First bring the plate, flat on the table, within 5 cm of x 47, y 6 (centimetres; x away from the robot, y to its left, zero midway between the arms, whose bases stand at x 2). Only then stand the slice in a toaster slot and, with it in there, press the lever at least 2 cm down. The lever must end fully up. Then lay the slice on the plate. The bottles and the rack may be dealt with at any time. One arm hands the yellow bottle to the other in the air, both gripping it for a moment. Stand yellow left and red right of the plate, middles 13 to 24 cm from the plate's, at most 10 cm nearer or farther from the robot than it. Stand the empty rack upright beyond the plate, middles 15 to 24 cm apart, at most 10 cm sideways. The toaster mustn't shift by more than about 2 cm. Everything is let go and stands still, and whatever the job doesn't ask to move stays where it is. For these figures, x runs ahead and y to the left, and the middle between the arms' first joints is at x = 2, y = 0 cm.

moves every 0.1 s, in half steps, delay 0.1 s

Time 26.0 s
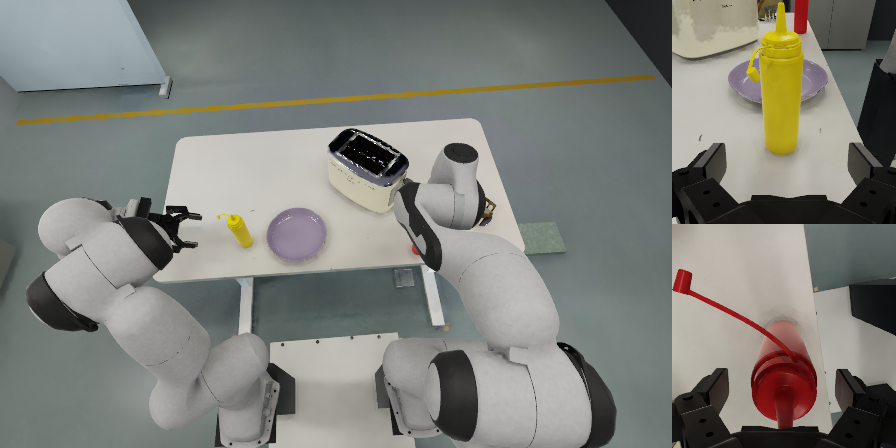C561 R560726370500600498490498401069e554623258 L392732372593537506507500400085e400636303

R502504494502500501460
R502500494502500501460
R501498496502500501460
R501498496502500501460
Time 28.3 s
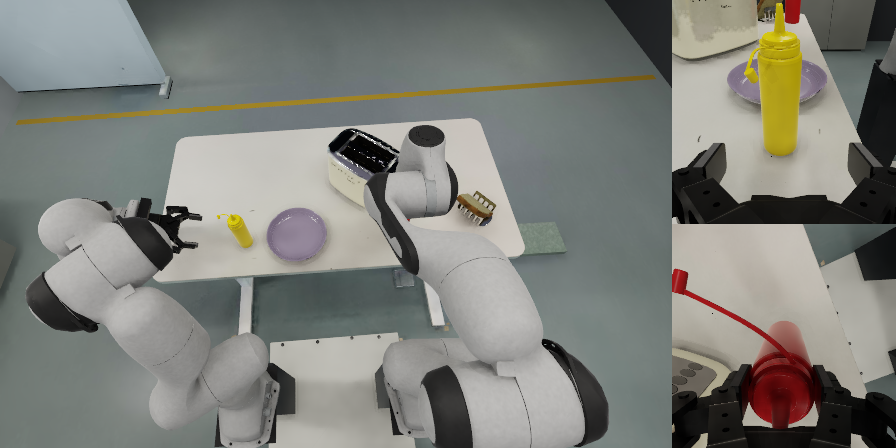C561 R538713376502600504463504407042e552624257 L392732372593537506507500400085e400635303

R327508559492560505490
R337512559493556508490
R347514556493552508490
R386532544493538508490
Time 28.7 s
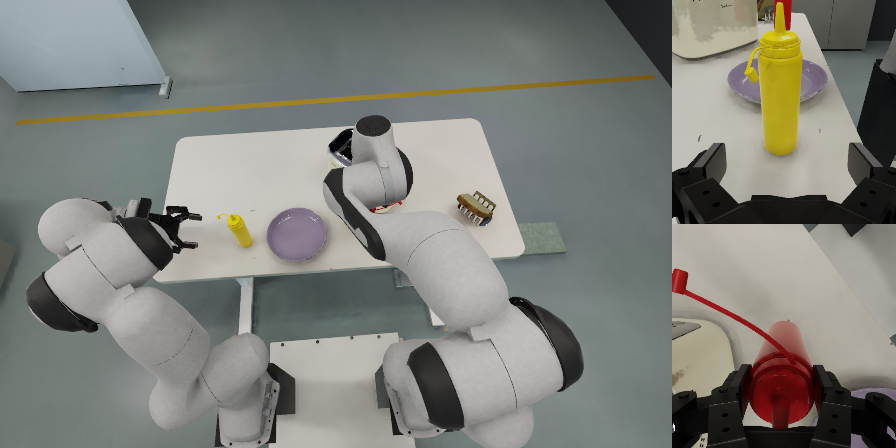C561 R515713382503600503439504421042e548622268 L392732372593537506507500400085e400635303

R422546534493526506490
R456556524493516506490
R479556515494508504490
R487554512497504503490
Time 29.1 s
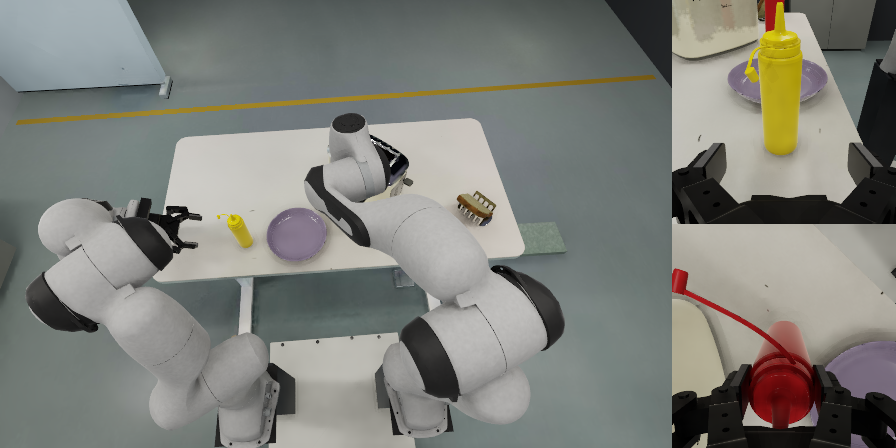C561 R504717386501600502429502429042e546622277 L392732372593537506507500400085e400635303

R491552507
R492540503
R494528500
R494518500498502499540
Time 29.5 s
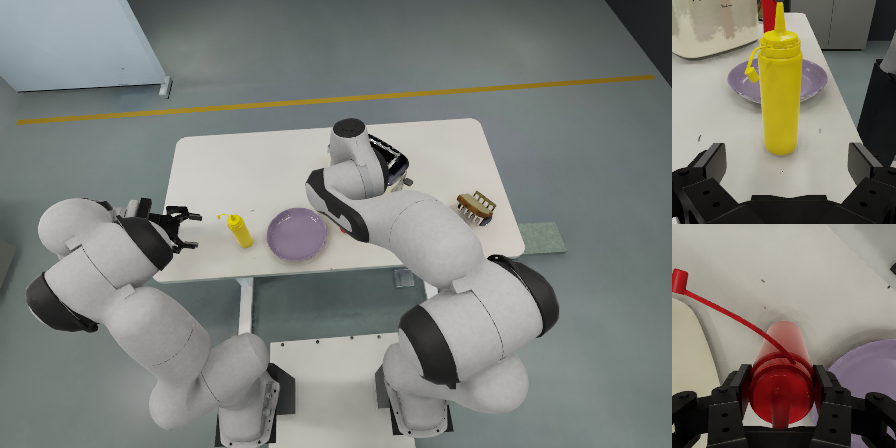C561 R503723387500600500428500430042e546622282 L392732372593537506507500400085e400635303

R496512500498502499540
R497512501498502499540
R499510502500500500535
R503506503500500500527
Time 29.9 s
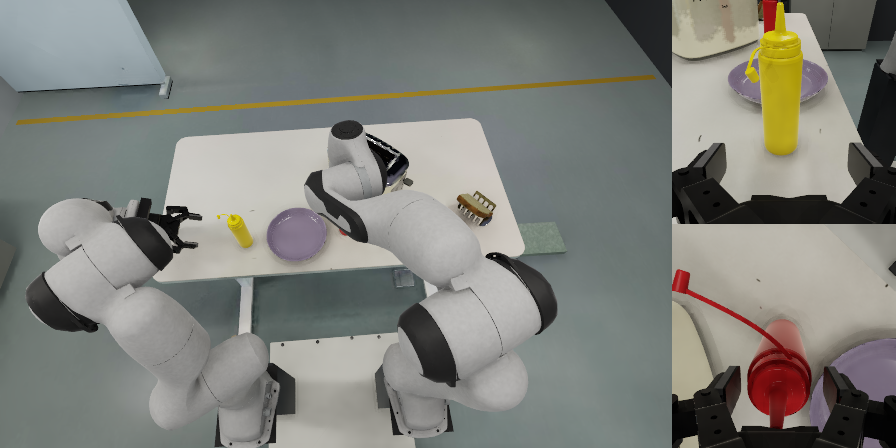C561 R502724387500600500428500431058e546622282 L392732372593537506507500400085e400635303

R506504502500500500519
R504500501500500500510
hold
hold
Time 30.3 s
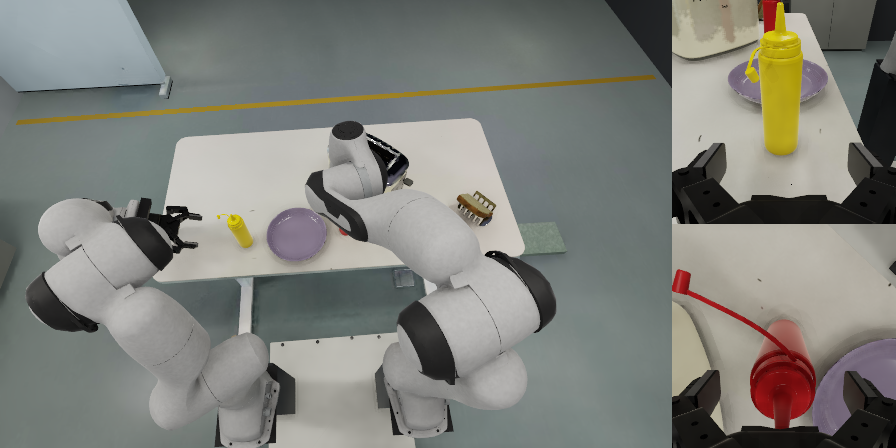C561 R502725388500600500428500431085e546622283 L392732372593537506507500400085e400635303

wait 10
R500470500
R500442500
R509394499
R517354496
R574378497502500494500
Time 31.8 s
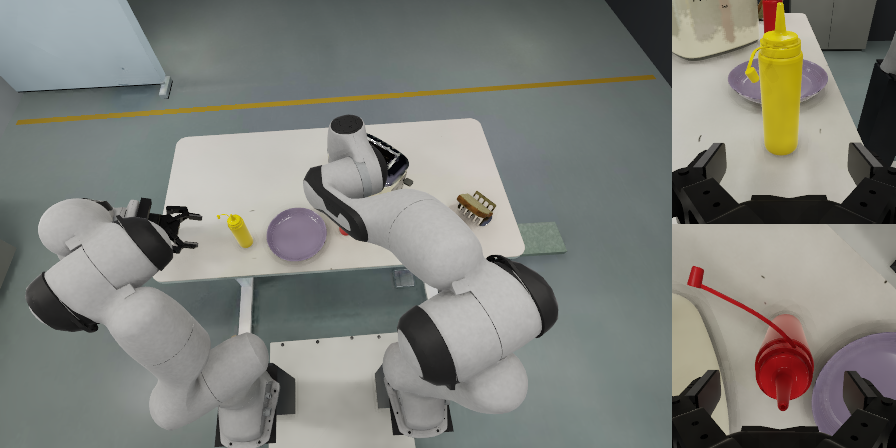C561 R502718388500600501428501431085e546622280 L392732372593537506507500400085e400635303

R625418499508500490500
R669468497510500485500
R691504495511502483500
R694520492511502483500
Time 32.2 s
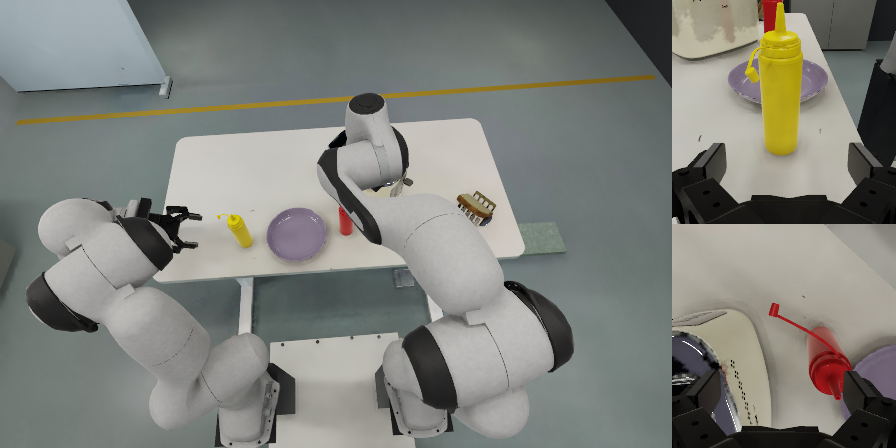C561 R519704391506600507428509431085e547622272 L392732372593537506507500400085e400635303

R690522492515500484500
R685520493517498483495
R682518491517498483495
R682516491517500483500
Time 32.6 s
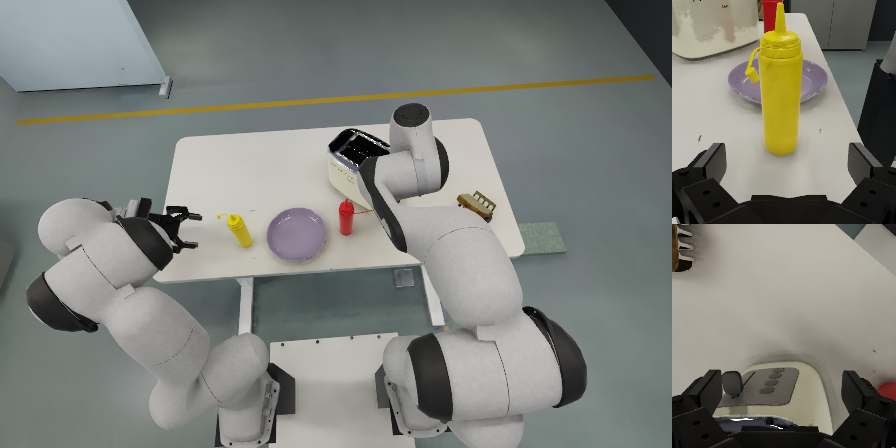C561 R549707392515598514429521433081e548622266 L392732372593537506507500400085e400635303

R682516491517500483500
R681516493517500483500
R680516495517498483500
R660540498514498486500
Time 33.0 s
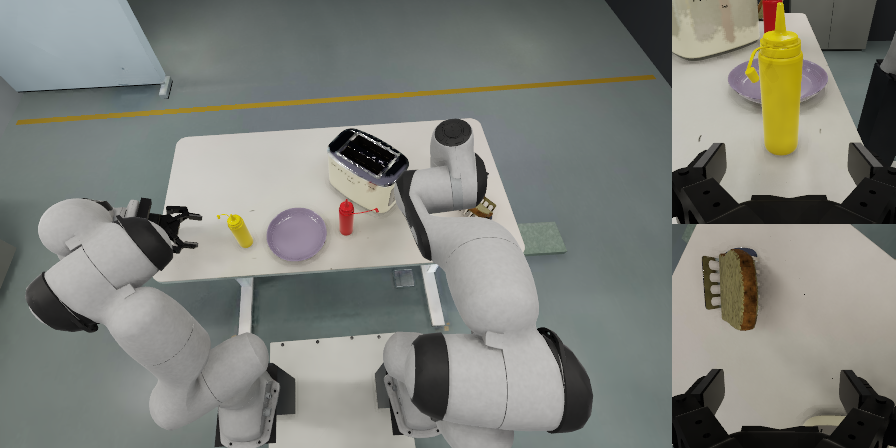C561 R577709393525594523431534436080e548623263 L392732372593537506507500400085e400635303

R639566502513498490500
R590590507507500494500
R549606511
R519582512
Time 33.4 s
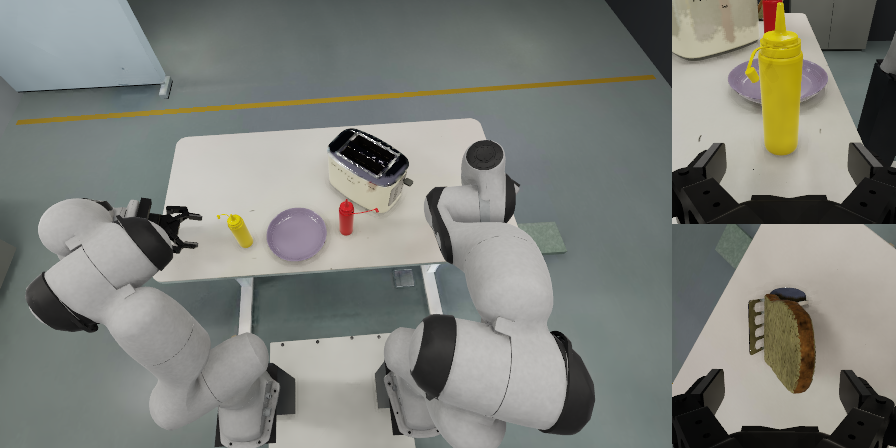C561 R598716392531591529434542438080e549622267 L392732372593537506507500400085e400635303

R505550510
R501520509
R502504505
R503500503
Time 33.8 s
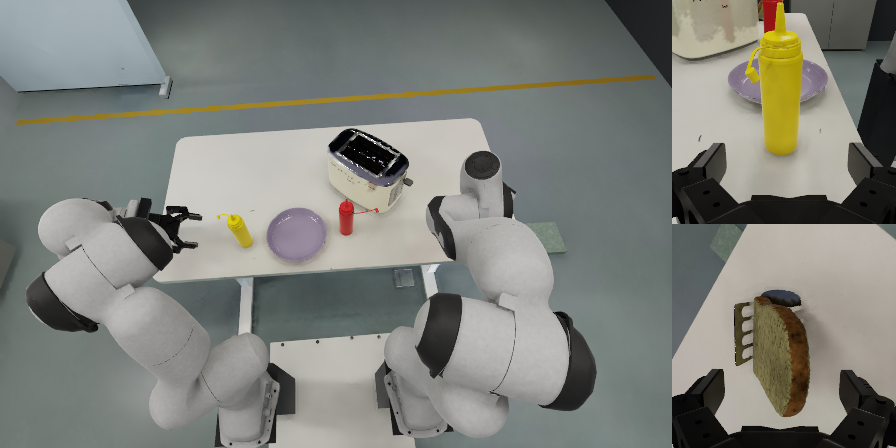C561 R599724393530591529435542436080e551621273 L392732372593537506507500400085e400635303

R503500503
hold
hold
hold
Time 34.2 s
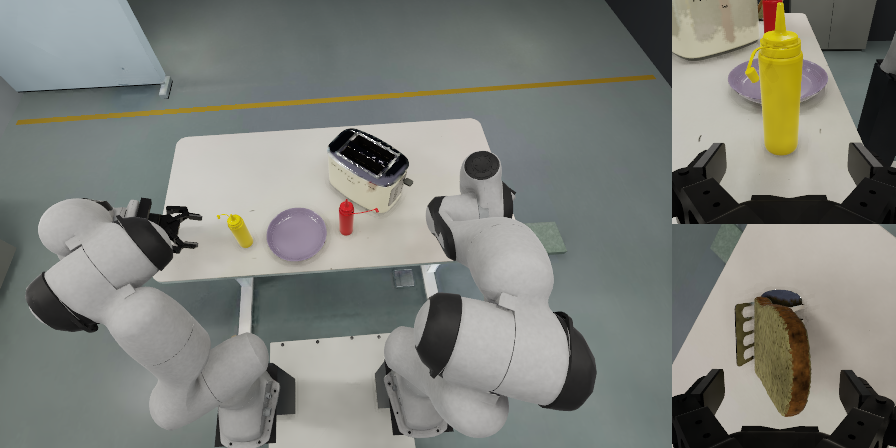C561 R599724393531591529434542438080e551621273 L392732372593537506507500400085e400635303

hold
hold
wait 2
R506520511
R513538522501500498500
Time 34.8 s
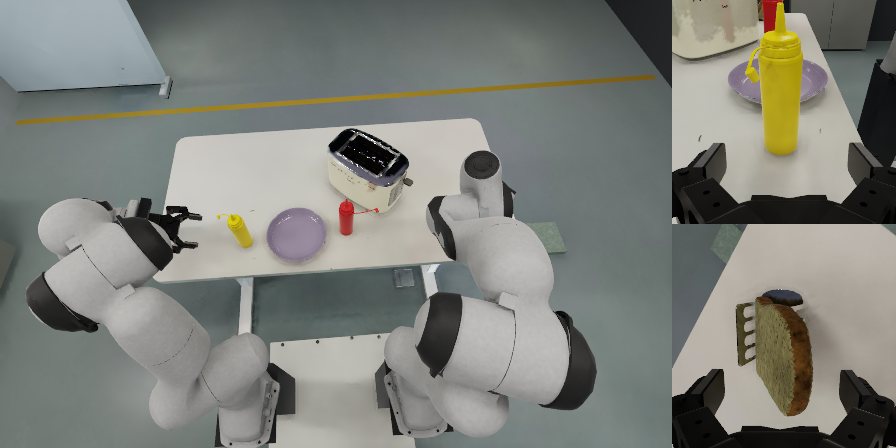C561 R599724394531591529434542438080e552621273 L392732372593537506507500400085e400635303

R518552526
R521560530
R520554527500502500492
R519542529502502501492
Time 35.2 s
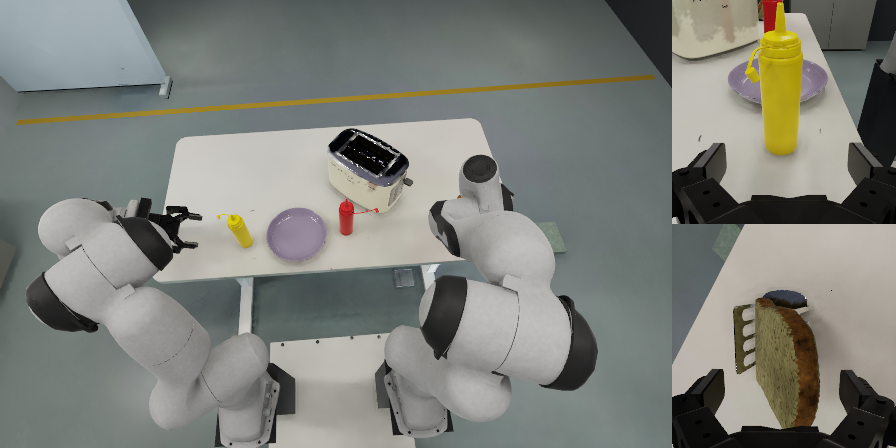C561 R602731396532590529434543438078e554621279 L392732372593537506507500400085e400635303

R517518528502500501479
R517498528502500501484
R518484526501500498472
R520478525501500498481
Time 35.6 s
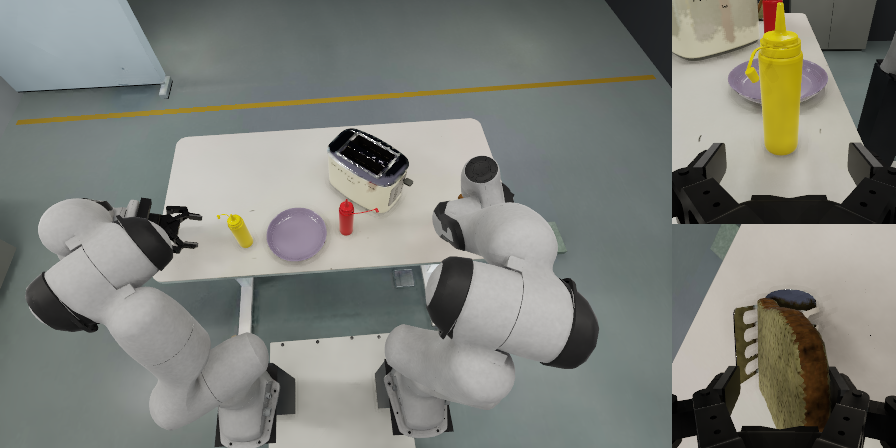C561 R605735400532590529433543439055e557622286 L392732372593537506507500400085e400635303

R515484517500498500489
R510492508
R504498500496498500460
R501500498496498500460
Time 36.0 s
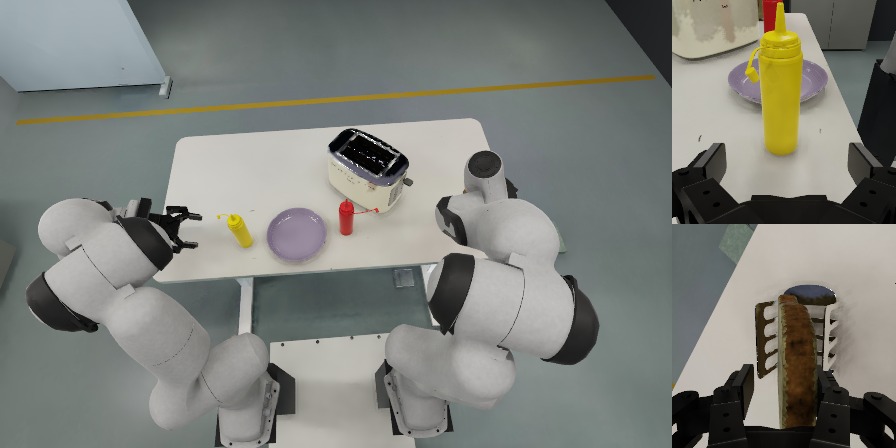C561 R607732403532589531433545440038e558622287 L392732372593537506507500400085e400635303

R500500496496498500463
R499498497497498501472
R499498497497498501481
R499498497497500501488
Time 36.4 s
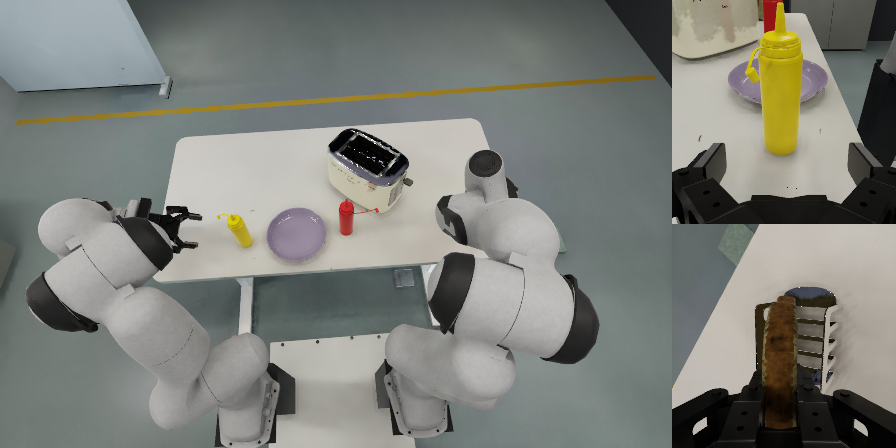C561 R607732402532590530434544439012e558622287 L392732372593537506507500400085e400635303

R498498499499500502488
R496498499500500500488
hold
hold
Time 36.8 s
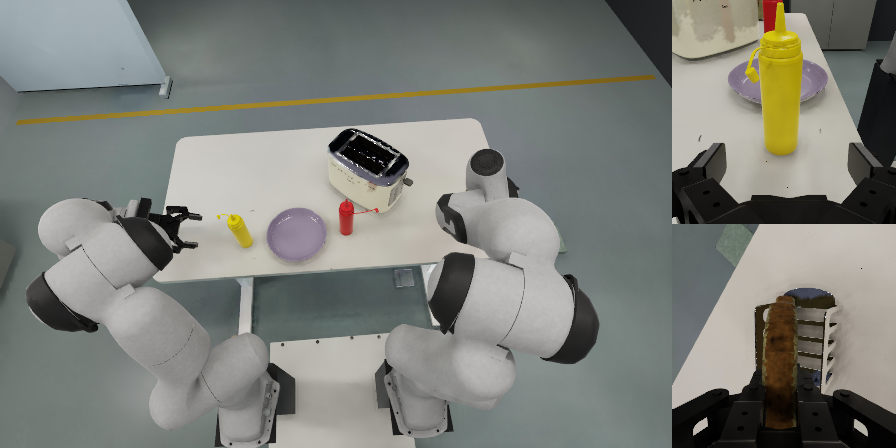C561 R607732402532590529434543439012e558622287 L392732372593537506507500400085e400635303

hold
hold
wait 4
R493474491
R485448483
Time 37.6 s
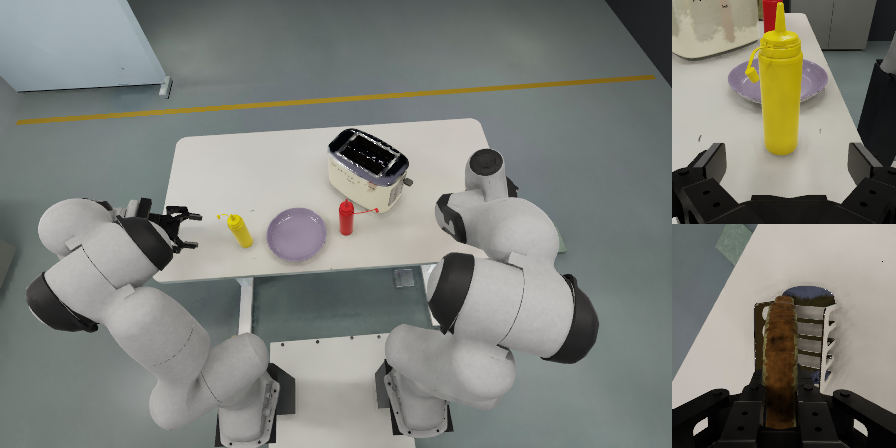C561 R607732402532590529434543439012e557622286 L392732372593537506507500400085e400635303

R472412478
R458384475499498502490
R433360491495496507490
R415348510493492512490
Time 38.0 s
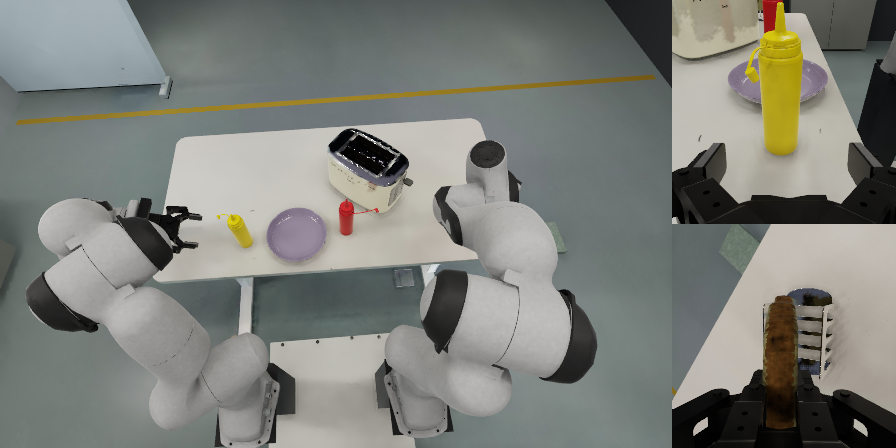C561 R604721400532590528433543439012e554621279 L392732372593537506507500400085e400635303

R402344531489490517490
R399346544486488518490
R392358557486486520490
R388372566483486521490
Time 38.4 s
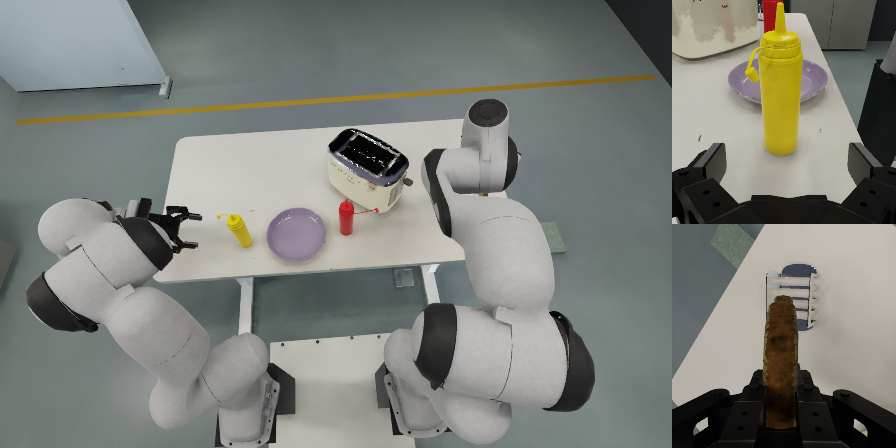C561 R590697402526593524433536435012e551622271 L392732372593537506507500400085e400635303

R373402579483486521490
R361428592482486523490
R350466605481486522490
R343490611481488522490
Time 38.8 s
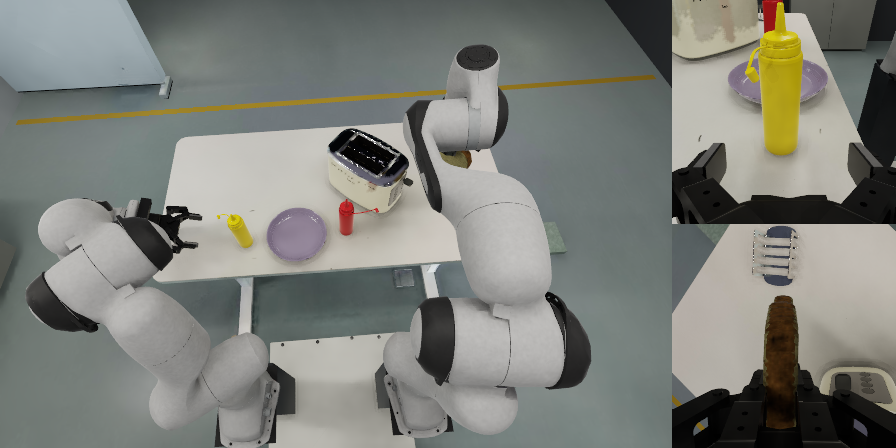C561 R574681408518596520434527430012e551621275 L392732372593537506507500400085e400635303

R339506616481492522490
R337510615481494522490
R338508613482494523490
R341504612483494521490
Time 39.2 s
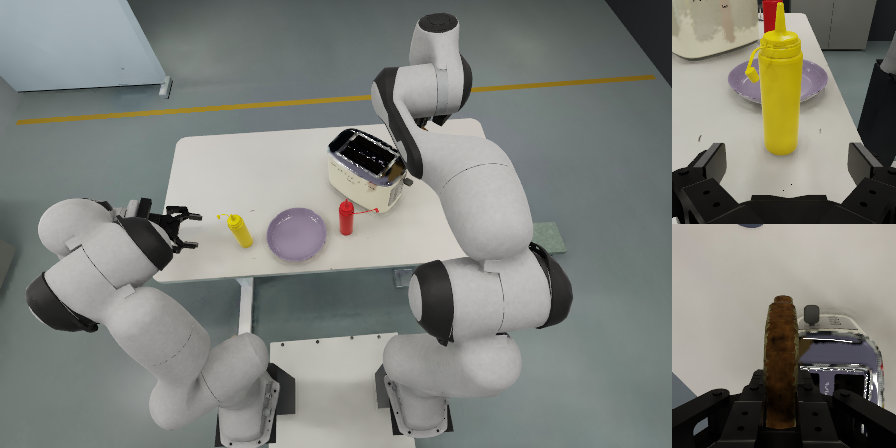C561 R547679421507599511437513423012e552623294 L392732372593537506507500400085e400635303

R363502599486496520490
R384500588487498516490
R427502566491500512490
R460502549495502509490
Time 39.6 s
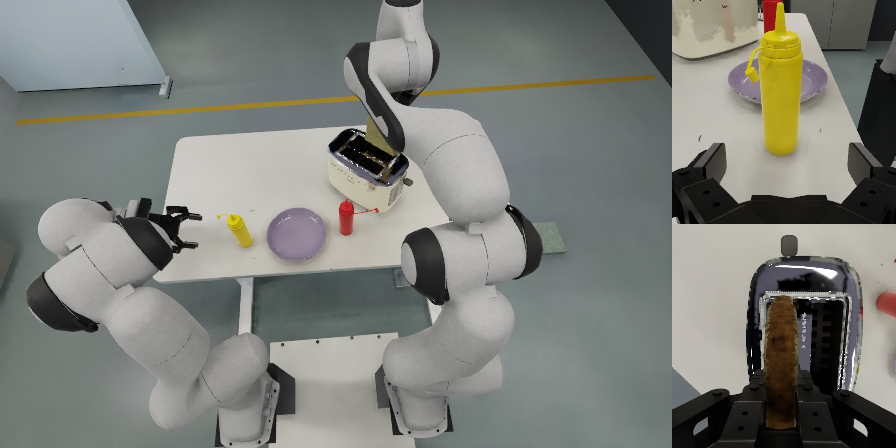C561 R527679431499600505440503420012e550629311 L392732372593537506507500400085e400635303

R482504534495502507490
R491504524
R491504518
R490506515
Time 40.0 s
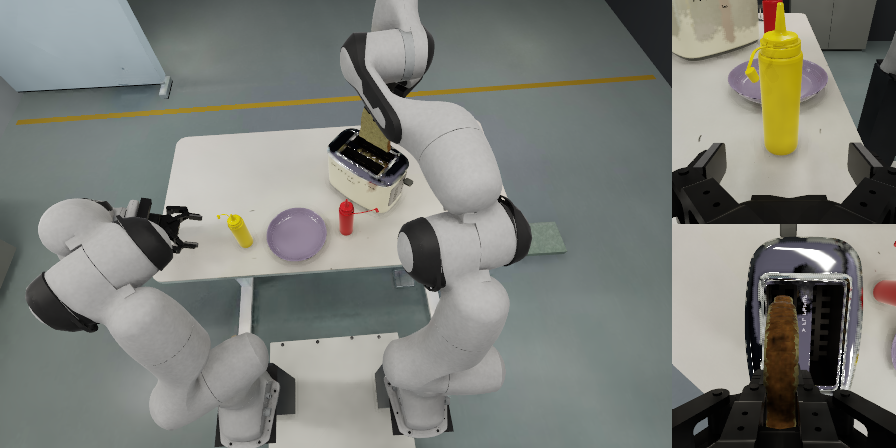C561 R524679434498600503440501420012e550632316 L392732372593537506507500400085e400635303

R490506513
R492506510
R496504505
hold
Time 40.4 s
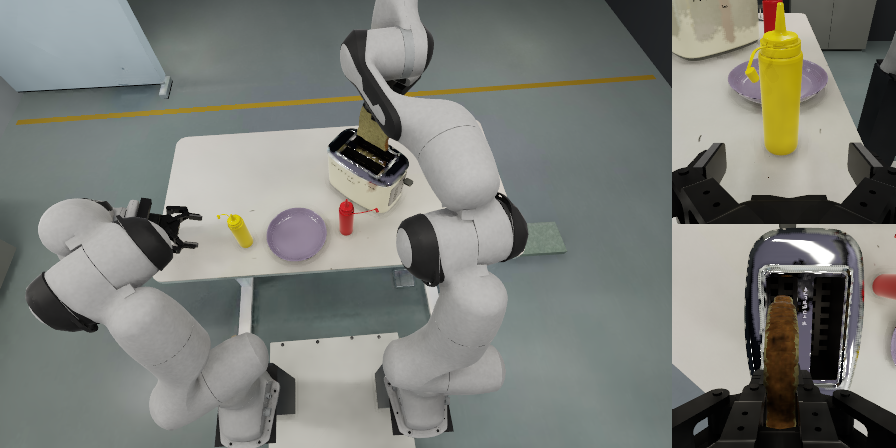C561 R523679436496600502439499421012e550633319 L392732372593537506507500400085e400635303

hold
R503498497
R503498497
R501500496
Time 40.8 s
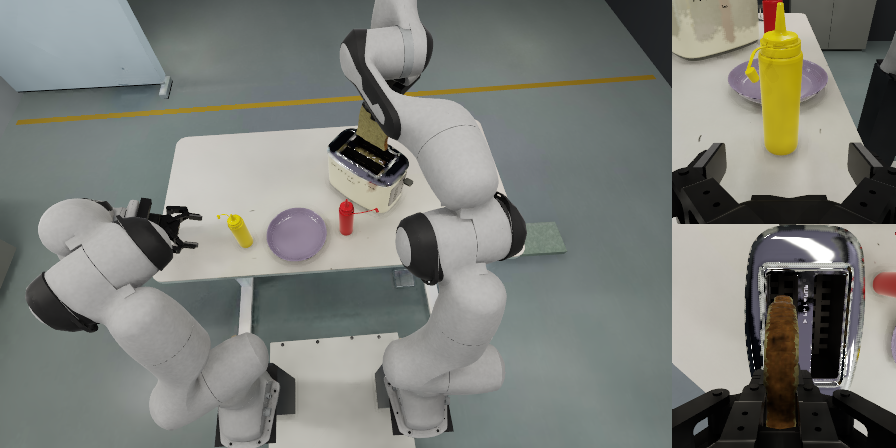C561 R523679437496600502439499421012e550634320 L392732372593537506507500400085e400635303

R501500496
R501500496
R501500496
R501500496
R501500496
R501500496
R501500496
R501500496
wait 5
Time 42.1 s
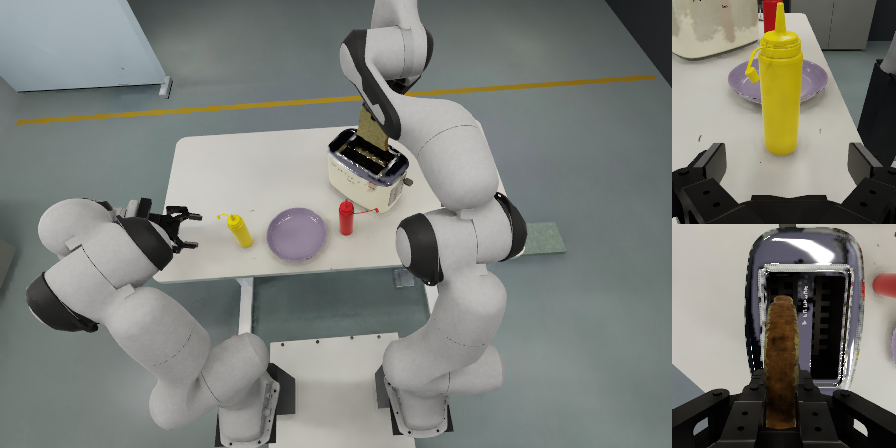C561 R523679436496600502439499421012e550634319 L392732372593537506507500400085e400635303

hold
hold
hold
R499528504
R500558506
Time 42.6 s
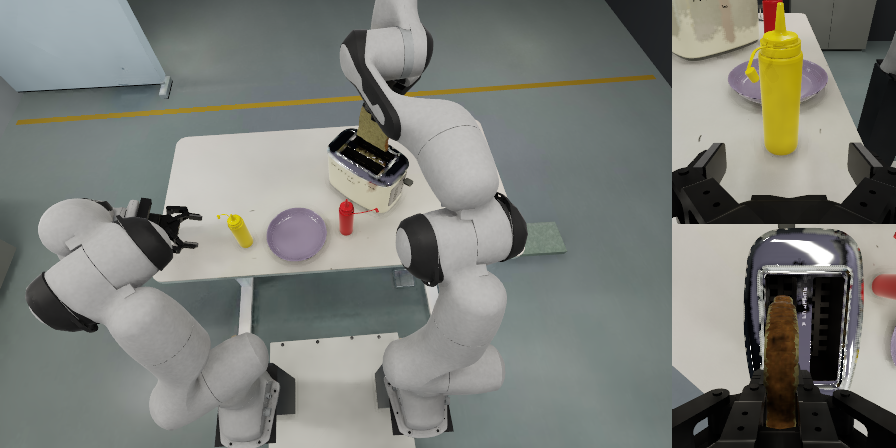C561 R523680436496600502439499421012e550634319 L392732372593537506507500400085e400635303

R499598508
R500626506
R499626502
R501616498
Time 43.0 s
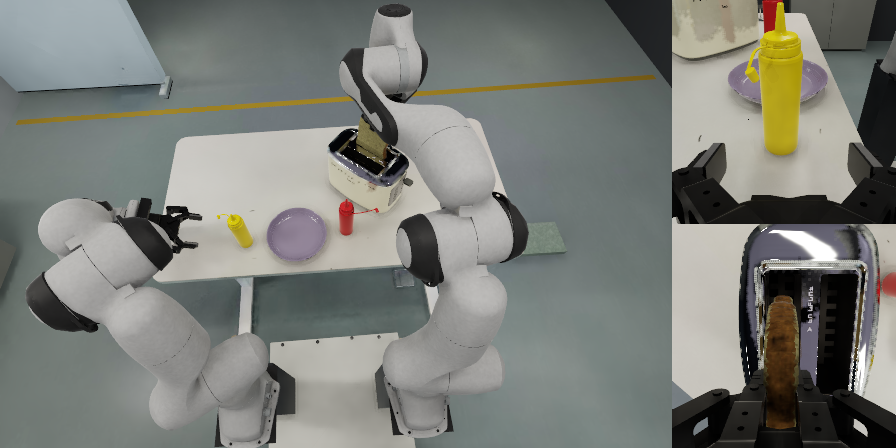C561 R523693437496600501439498421012e550633319 L392732372593537506507500400085e400635303

R501590498
R501570498
R500540500
R499518502
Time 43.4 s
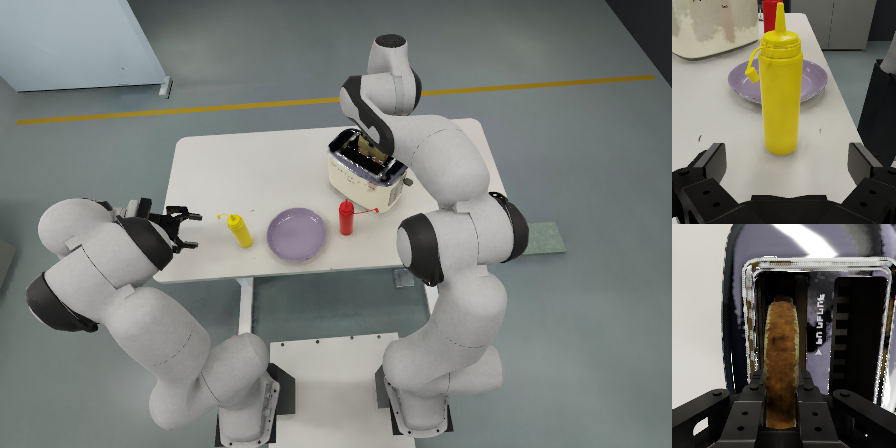C561 R523707437496600500438498421012e550633319 L392732372593537506507500400085e400635303

R499502504504500501540
R499498504504500501540
R499500504502498501540
R499500504502498501534
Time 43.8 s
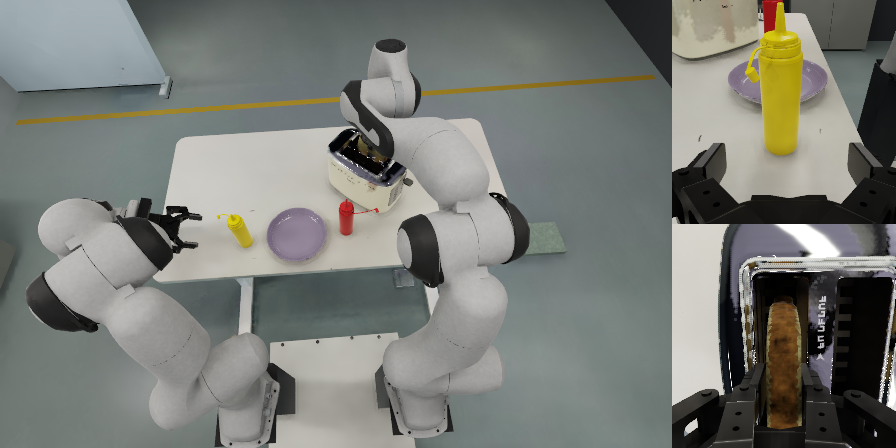C561 R523709437496600502438499421026e550633318 L392732372593537506507500400085e400635303

R499500504499498502526
R499500502499500502517
R499500502499500502509
hold
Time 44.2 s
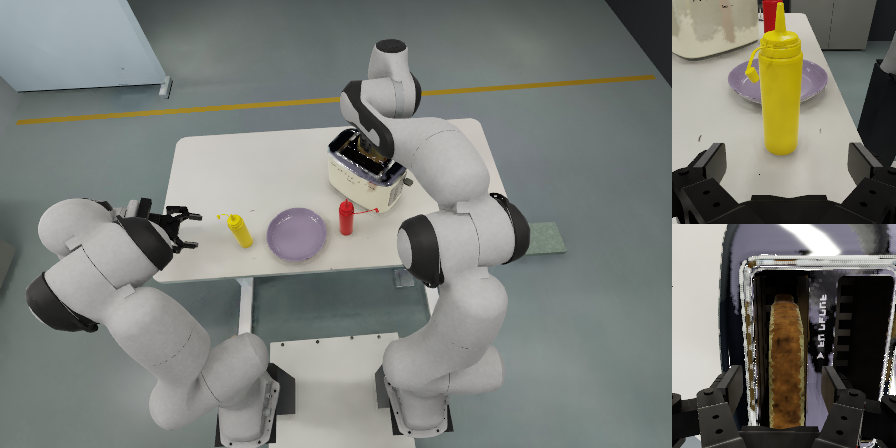C561 R523709437496600502438499421056e550633318 L392732372593537506507500400085e400635303

hold
hold
hold
hold
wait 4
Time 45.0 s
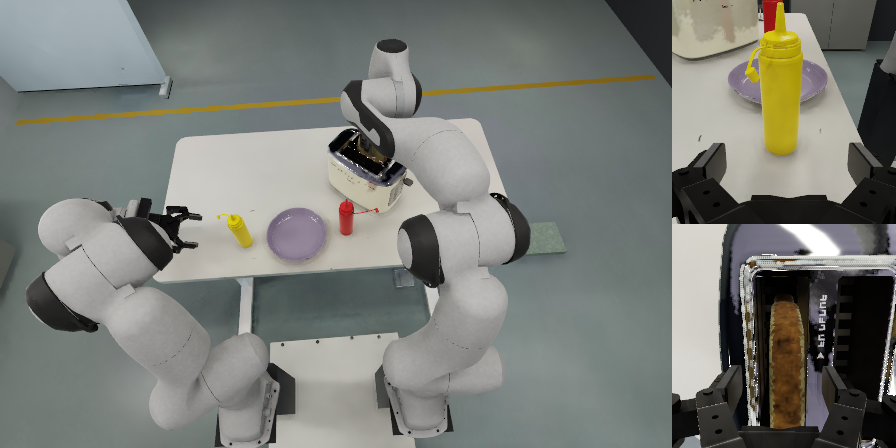C561 R523709437495600502438498421056e550633318 L392732372593537506507500400085e400635303

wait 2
R499476502
R499448502
R510408491502500501492
R521376480501500503492
R560396444506500507473
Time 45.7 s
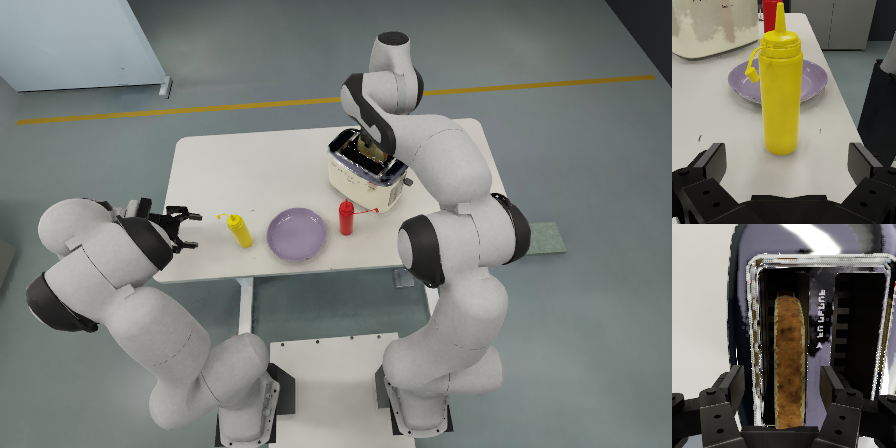C561 R523703437495600503438499421051e551632317 L392732372593537506507500400085e400635303

R597426411509500510478
R627474384510500513465
R642512366512500513474
R631562368514502514475
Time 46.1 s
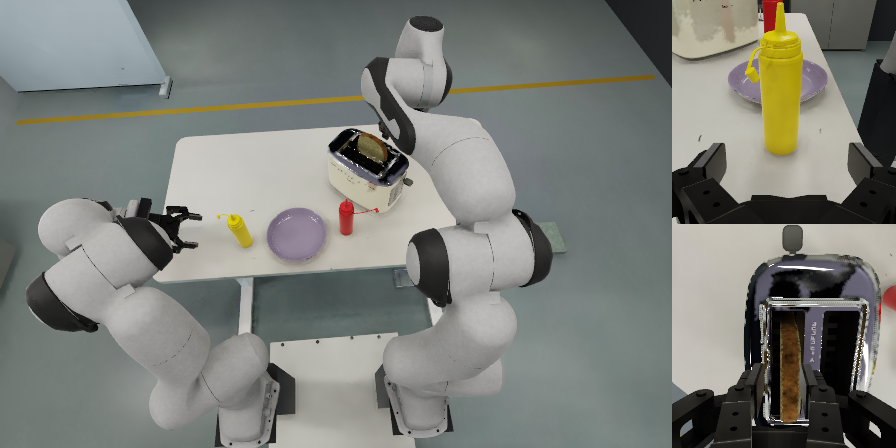C561 R535690429488599507439498421022e553627305 L392732372593537506507500400085e400635303

R613596375515502512484
R573618402512502509491
R539622427509502505500
R509614456507500503500
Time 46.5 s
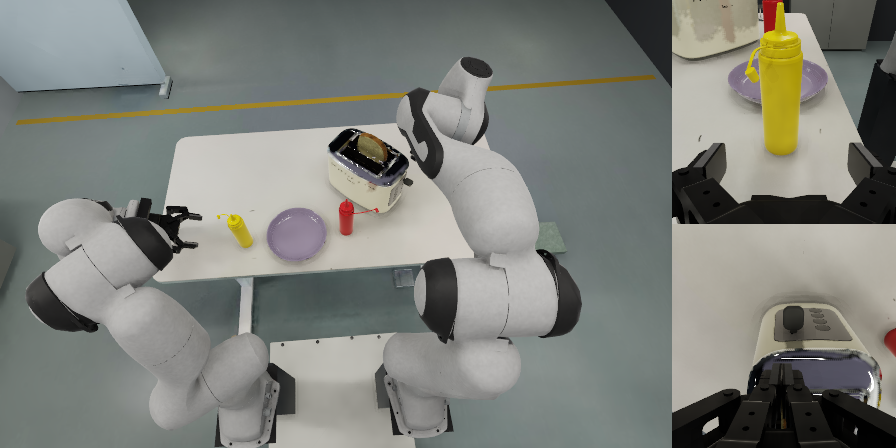C561 R552702416481598512439498421001e554622290 L392732372593537506507500400085e400635303

R494602476
R492586486
R490576494
R490568498
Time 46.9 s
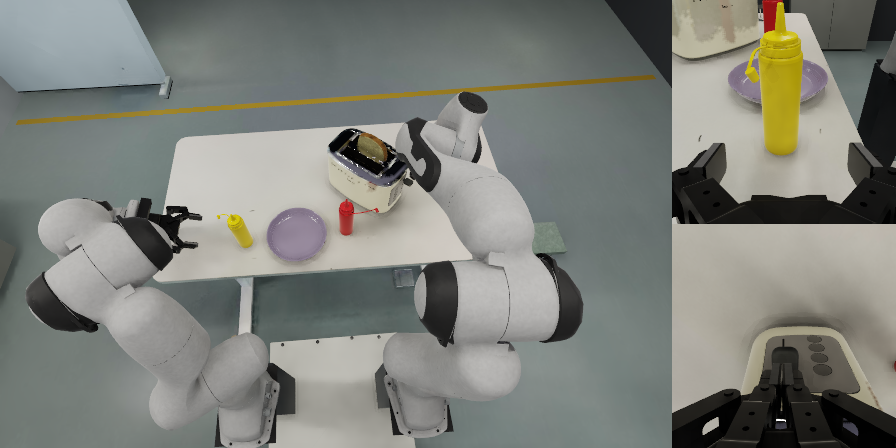C561 R553718412481597514438499421001e554622289 L392732372593537506507500400085e400635303

R489562500
R490560503
R490560503
R490548503
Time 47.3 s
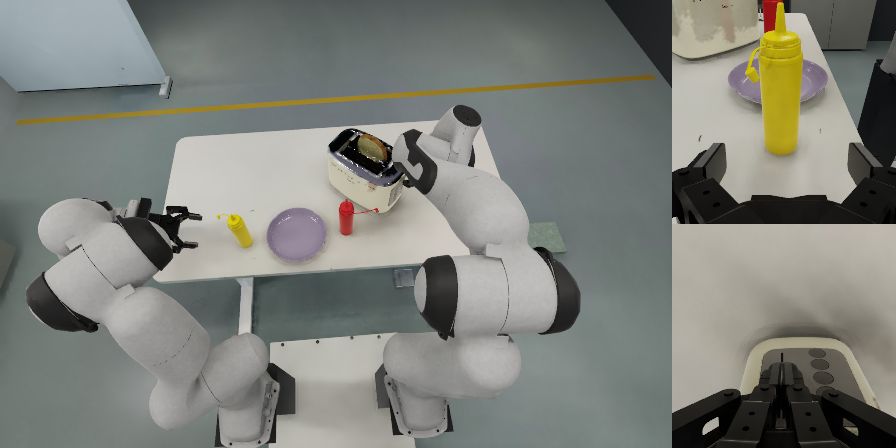C561 R553726412481597514438499421001e554623292 L392732372593537506507500400085e400635303

R490536503
R490524503
R490516503
R490512503
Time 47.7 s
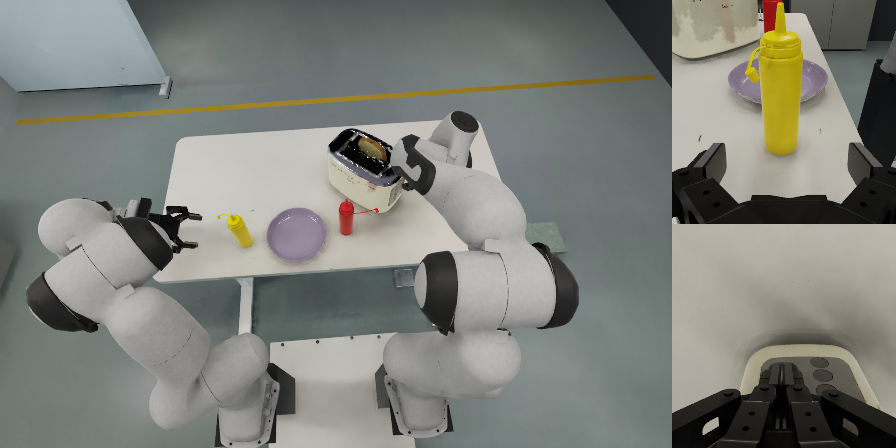C561 R553730412481597514438499421001e554623293 L392732372593537506507500400085e400635303

R490508503
R490504503
R490504503
R490504503
R490478503
R490452503
R511422489
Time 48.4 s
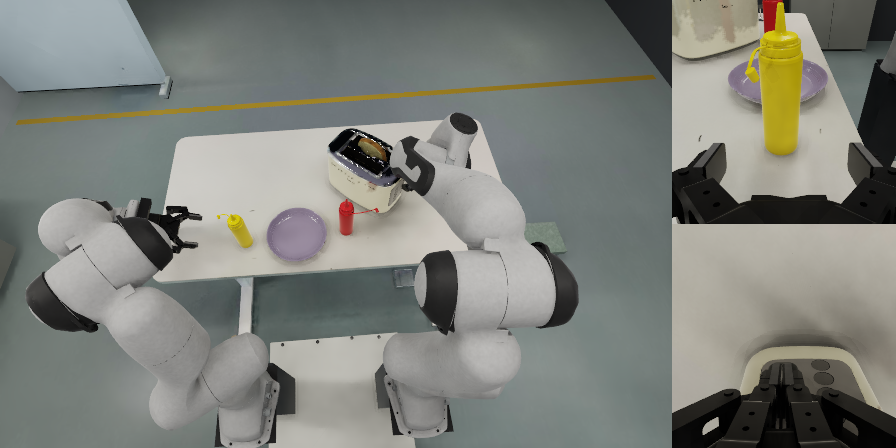C561 R553730412481597515438500421001e554623293 L392732372593537506507500400085e400635303

R532396474
R582418459493506495514
R632452446487512489509
R671492440481516482516
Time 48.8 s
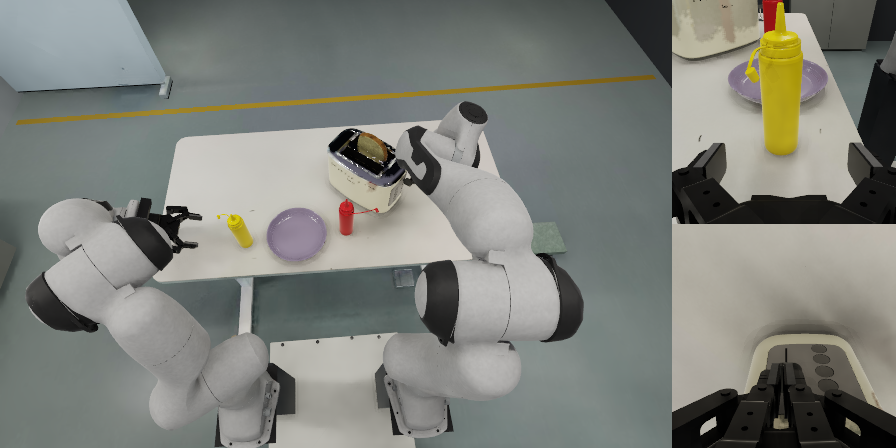C561 R557720411481597516438500422008e554622289 L392732372593537506507500400085e400635303

R688516440478518481508
R690524443478518481517
R686526448478518479510
R669542456478516481515
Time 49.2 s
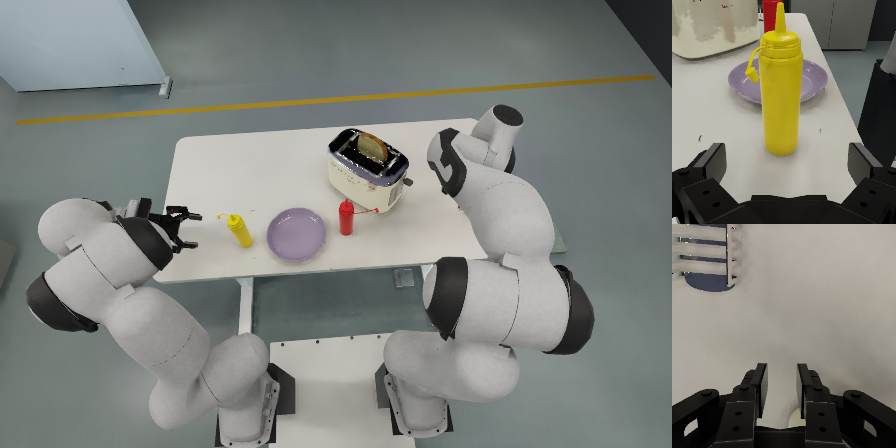C561 R579722404489599510432500427022e556622288 L392732372593537506507500400085e400635303

R653558461479514481507
R604574474484510487507
R565582487488506491500
R536558497492502493500
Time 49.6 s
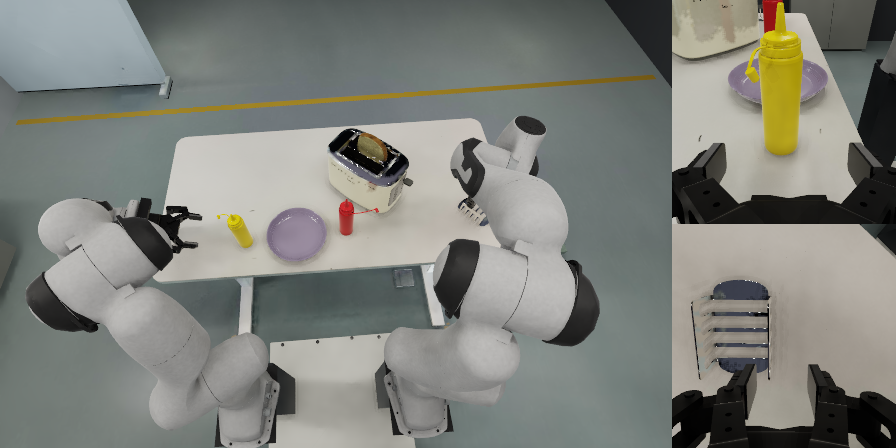C561 R602732398496600502426499433037e561624294 L392732372593537506507500400085e400635303

R520530497494500493500
R517504496497500492500
R517488496498500493500
R515482495498500493500
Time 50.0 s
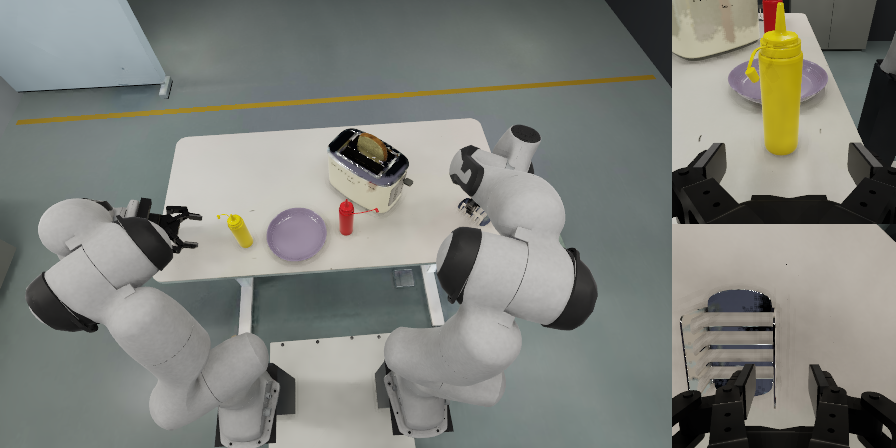C561 R604740398496600500426497433038e563625299 L392732372593537506507500400085e400635303

R515482495498500493500
R513484494498502495500
R509488493
R505492491
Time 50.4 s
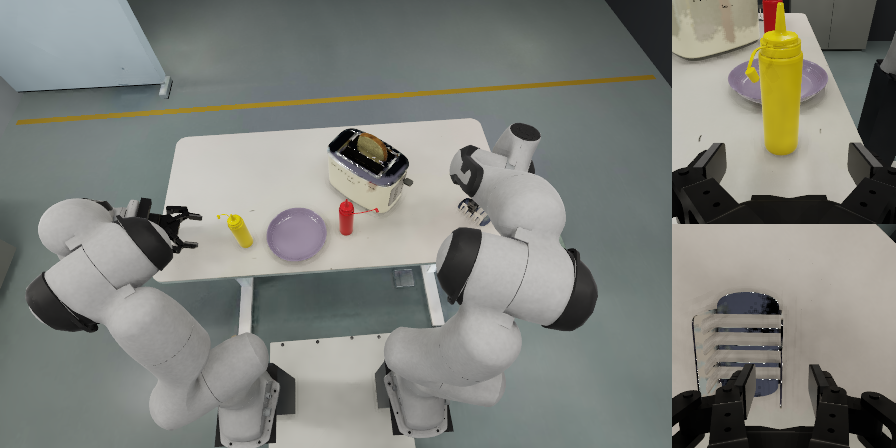C561 R605739399499600501426500432038e563625299 L392732372593537506507500400085e400635303

R501496492
R498500493
R497500497
hold
